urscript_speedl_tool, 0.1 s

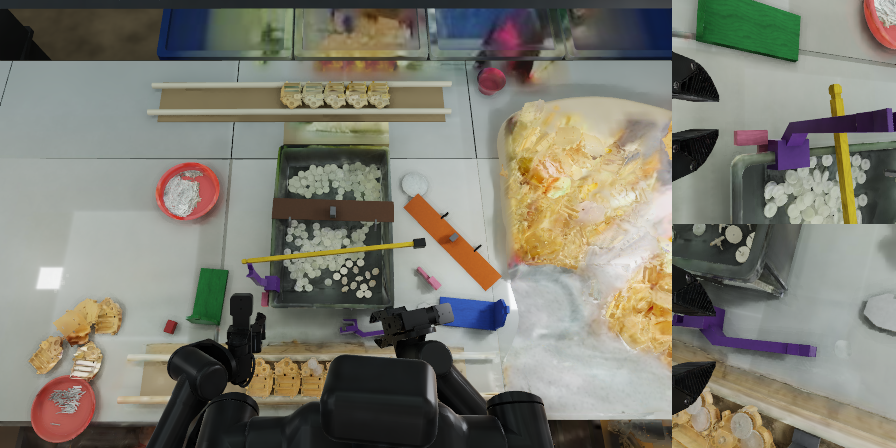R 115 1300 175, -27 96 3, 22 9 -97, 41. L -221 1272 202, -5 86 51, 100 5 1, 25. Camera 1389, 0 94 35, 100 0 0

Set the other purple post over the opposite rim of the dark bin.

speedl(in_tool([0.012, -0.005, 0.019, -0.08, 0.01, 0.14]), a=5) # right
rq_move(153) # right
speedl(in_tool([0.000, 0.000, 0.000, 0.00, 0.00, 0.00]), a=5) # left
rq_move(194) # left
